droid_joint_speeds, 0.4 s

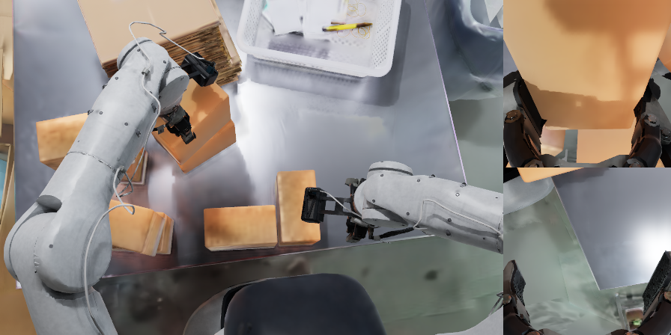R joints -116 56 113 -127 14 -12 45, 305 -207 208, 2 5 -100, 96 -28 1, 120. L joints -36 -81 50 -58 -43 -25 -72, 530 150 282, -1 1 -100, -79 -61 0, 88. Camera 189 28 1261, 22 -3 -97, -13 -99 0

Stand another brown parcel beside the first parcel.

[0.23, -0.42, -0.40, 0.04, -0.34, -0.26, 0.05, 0.00, -0.08, 0.01, -0.04, 0.04, -0.07, -0.03, -0.13, 0.45]
